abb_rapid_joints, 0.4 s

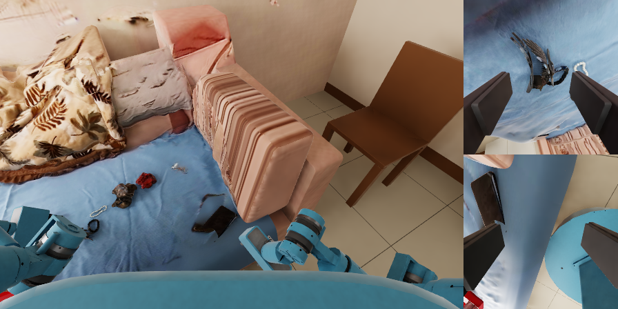R joints -76 87 38 -114 5 100 102, 310 -79 120, 32 18 -93, -68 -64 -36, 72. L joints -117 -86 32 -81 -6 105 -41, 400 614 56, 30 -34 -89, 95 11 28, 56. Torso joints 115. Base. Camera 60 -1 859, 68 -1 -74, -1 -100 1
T_ROB_R: MoveAbsJ [-76.3,86.7,38.5,-114.2,4.5,100.2,101.7], vmax, fine, tool0;
T_ROB_R: g_MoveTo 72.0;
T_ROB_L: MoveAbsJ [-117.1,-86.4,32.5,-80.8,-5.7,105.0,-41.0], vmax, fine, tool0;
T_ROB_L: g_MoveTo 56.3;
Set_torso [114.8];
Set_base [0.0,0.0,0.0];

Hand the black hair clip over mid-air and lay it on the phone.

T_ROB_L: MoveAbsJ [-116.8,-86.9,32.7,-81.5,-5.5,103.7,-42.1], vmax, fine, tool0;
T_ROB_L: g_MoveTo 56.1;
